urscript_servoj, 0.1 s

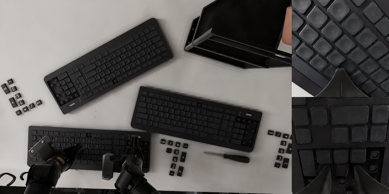R joints 65 121 -84 1 58 -28, 183 59 25, -3 -2 -100, 100 -1 -3, 30. L joints -4 87 -28 -2 40 -43, 175 287 26, -9 0 -100, 67 -74 -6, 0. Camera 470 14 872, -10 2 -99, 3 -100 -2
servoj([1.1308, 2.1052, -1.4653, 0.0183, 1.0101, -0.4868]) # right
rq_move(177) # right
servoj([-0.0773, 1.5227, -0.4927, -0.0425, 0.6919, -0.7470]) # left
rq_move(255) # left

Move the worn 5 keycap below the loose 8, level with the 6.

servoj([1.1338, 2.1060, -1.4632, 0.0184, 1.0075, -0.4835]) # right
rq_move(255) # right
servoj([-0.0763, 1.5502, -0.4450, -0.0473, 0.6691, -0.7394]) # left
